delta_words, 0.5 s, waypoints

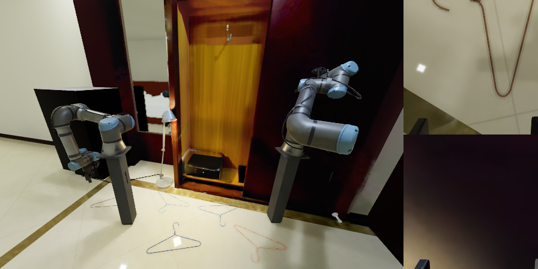R 724 77 1114, -20 46 87, 98 7 19, 87. L -1030 922 1156, 8 100 0, 33 -2 -94, 88. Camera 1168, 1 35 93, 100 -2 0

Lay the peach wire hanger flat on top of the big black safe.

L right 123 down 149 near 88 cw 13 tipleft 4
